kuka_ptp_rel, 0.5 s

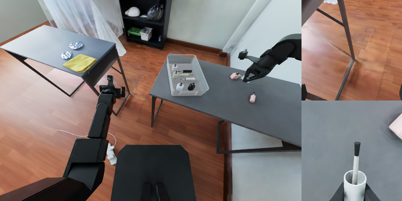R joints -83 63 101 -69 -82 32 71, 558 -466 72, -2 -1 -100, 63 -77 -1, 18. L joints 6 -8 -1 86 1 1 -34, 610 259 -72, 85 7 -52, 1 -99 -13, 99. Torso joints 120. Base. Camera 218 25 439, 50 0 -87, 0 -100 1

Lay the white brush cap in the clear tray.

R: PTP_REL {A1 -0.81, A2 -0.74, A3 -0.70, A4 0.00, A5 -0.06, A6 0.00, A7 0.22}
R: GRIP(11.7)
